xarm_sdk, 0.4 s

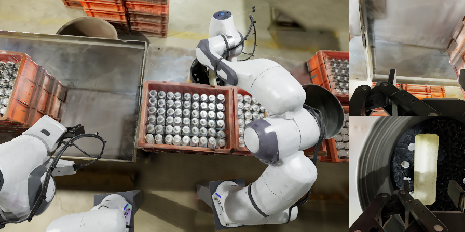R 639 -281 147, -18 -14 -97, 0 99 -14, 58. L 349 361 360, 48 1 -88, 1 100 2, 88. Camera 169 27 1027, 27 -8 -96, -10 -99 5
right.set_servo_cartesian([638.5, -281.1, 147.2, -171.8, -10.1, 178.5])
right.set_gripper_position(561)
left.set_servo_cartesian([348.7, 361.3, 360.0, 178.8, 28.8, 179.1])
left.set_gripper_position(843)

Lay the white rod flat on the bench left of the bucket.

right.set_servo_cartesian([634.0, -282.8, 128.3, -171.9, -10.2, 178.9])
right.set_gripper_position(560)
left.set_gripper_position(850)
